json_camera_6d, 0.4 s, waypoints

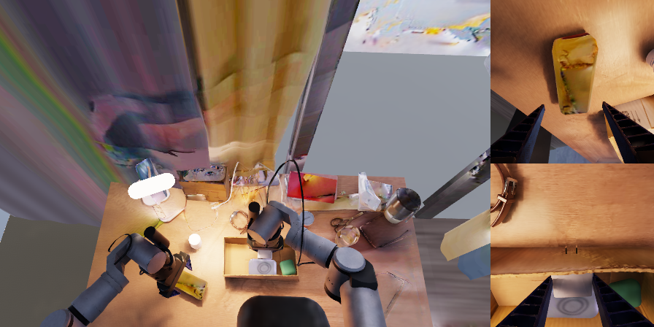R 72 316 1288, 0 46 89, 100 3 -2, 52. L -208 399 1207, 24 53 81, 40 -82 42, 81. Camera 1328, 0 -46 -89
{"right": {"position": [0.072, 0.316, 1.288], "rotation": [0.034, -0.889, 0.456, 0.999, 0.031, -0.015], "gripper": 0.052}, "left": {"position": [-0.208, 0.399, 1.207], "rotation": [-0.886, -0.225, 0.405, 0.399, -0.815, 0.419], "gripper": 0.081}}

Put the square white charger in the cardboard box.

{"right": {"position": [0.073, 0.322, 1.296], "rotation": [0.030, -0.889, 0.457, 1.000, 0.027, -0.015], "gripper": 0.067}, "left": {"position": [-0.208, 0.399, 1.206], "rotation": [-0.886, -0.226, 0.406, 0.400, -0.815, 0.420], "gripper": 0.081}}
